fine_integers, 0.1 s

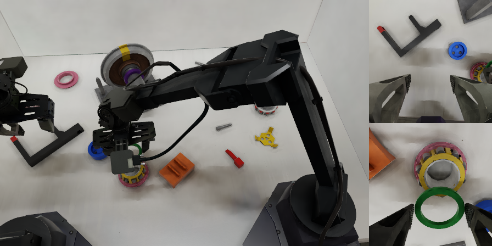R 240 99 81, 1 1 -100, -1 100 1, 61. L 259 293 204, 16 1 -99, -2 -100 -1, 62. Camera -119 -3 715, 56 -8 -83, -15 -99 -1
23975,9862,8129,-200,31342,151,6104,25938,29301,20354,-31240,266,-2466,6230

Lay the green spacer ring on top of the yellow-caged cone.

23115,10277,8316,-88,31332,177,2027,25917,29330,20342,-31247,282,-2449,6258
